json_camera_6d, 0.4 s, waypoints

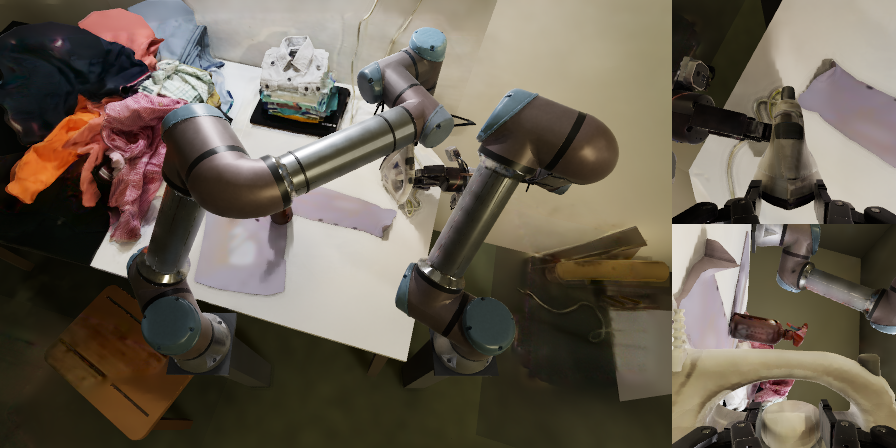R 212 -141 1139, -99 -4 -12, 13 -29 -95, 48. L 193 -225 1049, 1 46 89, -98 16 -7, 44. Camera 1053, -2 -47 -88
{"right": {"position": [0.212, -0.141, 1.139], "rotation": [-0.004, 0.955, -0.298, 0.127, -0.295, -0.947], "gripper": 0.048}, "left": {"position": [0.193, -0.225, 1.049], "rotation": [0.176, 0.870, -0.460, -0.984, 0.162, -0.070], "gripper": 0.044}}

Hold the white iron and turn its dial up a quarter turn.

{"right": {"position": [0.212, -0.144, 1.135], "rotation": [-0.004, 0.974, -0.229, -0.178, -0.226, -0.958], "gripper": 0.038}, "left": {"position": [0.193, -0.225, 1.049], "rotation": [0.177, 0.871, -0.459, -0.984, 0.163, -0.070], "gripper": 0.004}}
